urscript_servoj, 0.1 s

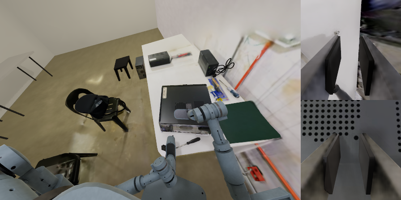R joints 155 -108 -119 -84 -6 95 19, 602 18 190, 49 12 -87, 23 -97 0, 21. L joints -96 -105 152 -108 -114 -87 31, 442 81 66, 65 16 -74, 72 17 67, 21. Base. Head 23 54. Camera 256 18 794, 51 35 -78, 35 -92 -18
servoj([2.7057, -1.8809, -2.0732, -1.4665, -0.1062, 1.6658, 0.3276]) # right
rq_move(194) # right
servoj([-1.6697, -1.8287, 2.6580, -1.8879, -1.9976, -1.5183, 0.5421]) # left
rq_move(194) # left
set_base([0.000, 0.000, 0.0000])
set_head([0.3998, 0.9498])

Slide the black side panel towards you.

servoj([2.6880, -1.8771, -2.0815, -1.4872, -0.1104, 1.6676, 0.3267]) # right
servoj([-1.6457, -1.8223, 2.7864, -1.7898, -1.7523, -1.5039, 0.3857]) # left
rq_move(187) # left
set_base([0.000, 0.000, -0.0001])
set_head([0.3972, 0.9469])
